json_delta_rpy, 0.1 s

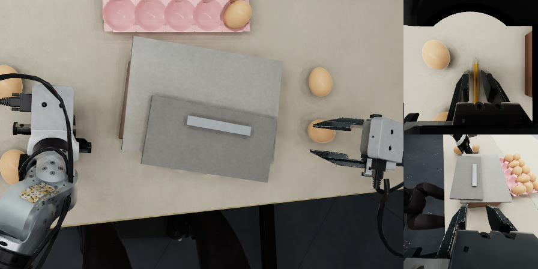R 303 -154 138, 11 75 -65, 99 -16 -2, 33. L 345 210 11, 59 -1 -81, -3 -100 0, 22. Camera 305 200 699, 1 -30 -95, 0 -95 30

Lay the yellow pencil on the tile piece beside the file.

{"right": {"grip": 0.42}, "left": {"grip": 0.00}}
